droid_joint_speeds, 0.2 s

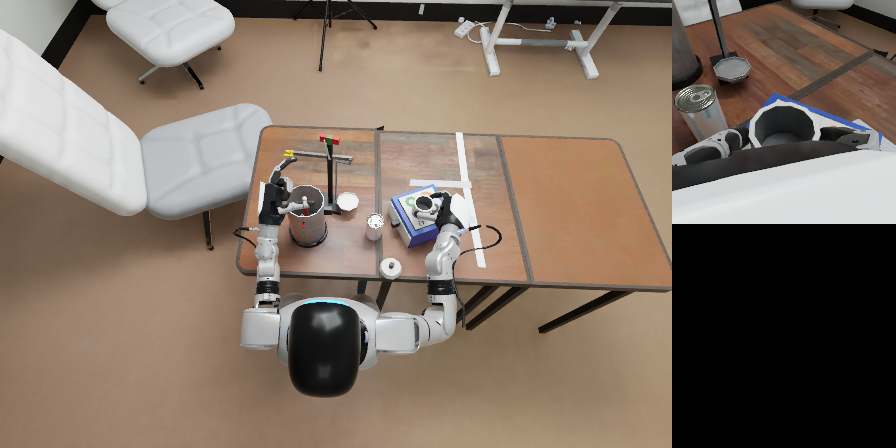R joints -5 -41 -2 -7 -13 45 17, 422 -269 131, 56 66 -50, 77 -64 2, 59, tips -20 98 174, -21 170 178, -20 111 95, -39 113 88, -57 125 83. L joints 0 4 4 7 -10 -21 -10, 390 86 278, 22 -87 43, 82 41 41, 104, tips 4 71 174, 4 198 174, 13 112 98, 34 115 95, 53 125 92. Camera -173 -20 1067, 49 1 -87, 4 -100 0

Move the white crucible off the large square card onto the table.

[0.03, 0.03, 0.00, -0.04, -0.02, 0.02, -0.04, 0.56, 0.000, 0.000, 0.000, 0.000, 0.000, 0.000, 0.000, 0.000, 0.000, 0.000, 0.000, 0.000, 0.000, 0.000, 0.000, 0.00, 0.00, 0.00, 0.00, 0.00, 0.00, 0.00, 0.00, 0.000, 0.000, 0.000, 0.000, 0.000, 0.000, 0.000, 0.000, 0.000, 0.000, 0.000, 0.000, 0.000, 0.000, 0.000]
